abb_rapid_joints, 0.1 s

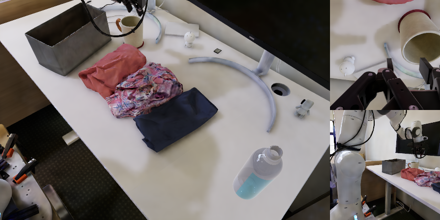R joints 3 13 5 -100 0 136 -3, 714 106 179, 37 8 -93, -21 98 0, 44. Camera 232 -529 582, 46 44 -78, 72 -70 3
MoveAbsJ [3.0,13.5,5.4,-99.8,0.0,135.7,-2.6], vmax, fine, tool0;
g_MoveTo 43.7;

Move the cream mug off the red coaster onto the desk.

MoveAbsJ [3.8,17.0,5.3,-100.7,-0.9,140.0,-1.6], vmax, fine, tool0;
g_MoveTo 44.1;
